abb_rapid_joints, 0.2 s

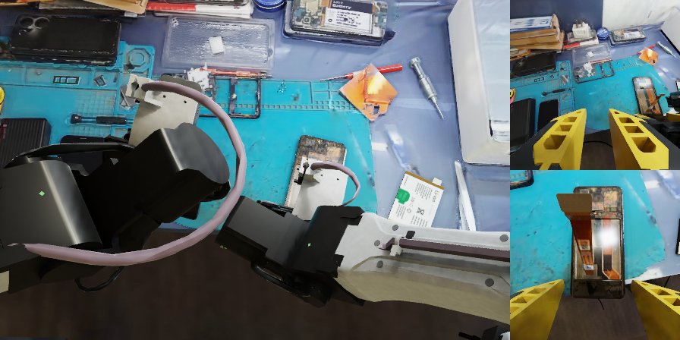R joints 64 95 45 -32 30 74, 193 -98 21, 49 -11 -87, -21 -98 1, 85. L joints -61 76 53 -33 -33 -37, 238 68 169, 71 -16 -69, -22 -97 -1, 28. Camera 2 0 702, 37 -4 -93, 2 -100 5
T_ROB_R: MoveAbsJ [64.1,95.5,44.6,-32.0,29.8,73.9], vmax, fine, tool0;
T_ROB_R: g_MoveTo 85.4;
T_ROB_L: MoveAbsJ [-61.3,75.7,53.1,-32.6,-32.8,-37.3], vmax, fine, tool0;
T_ROB_L: g_MoveTo 27.7;

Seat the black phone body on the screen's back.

T_ROB_R: MoveAbsJ [66.0,93.6,46.6,-37.1,30.0,76.2], vmax, fine, tool0;
T_ROB_R: g_MoveTo 86.4;
T_ROB_L: g_MoveTo 27.8;
